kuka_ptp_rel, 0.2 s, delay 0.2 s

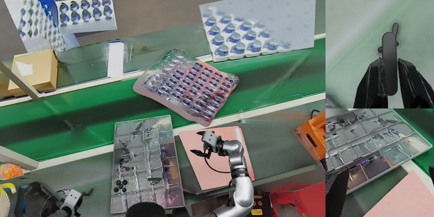R joints -57 -76 49 28 62 5 66, 346 -196 212, 37 78 -50, 90 -44 -1, 80. L joints 37 57 38 -13 -18 28 -50, 160 348 72, 52 -17 -84, -49 -86 -12, 14. Camera 63 -43 1138, 45 -2 -90, -7 -100 -1

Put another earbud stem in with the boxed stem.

L: PTP_REL {A1 0.06, A2 -0.23, A3 -0.21, A4 1.33, A5 0.28, A6 -1.18, A7 -0.56}
L: GRIP(0.0)
